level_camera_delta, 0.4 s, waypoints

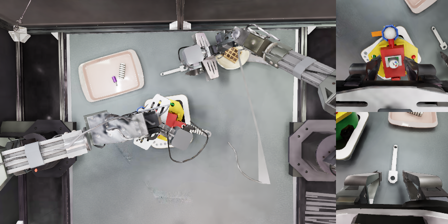R 20 742 135, -67 71 -23, -35 -2 94, 38. L -70 641 -41, 5 100 1, 43 -3 90, 46. Camera 773, -6 100 -3, 100 6 0

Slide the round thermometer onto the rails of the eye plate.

R500500500500500500501 L458504519498488502501
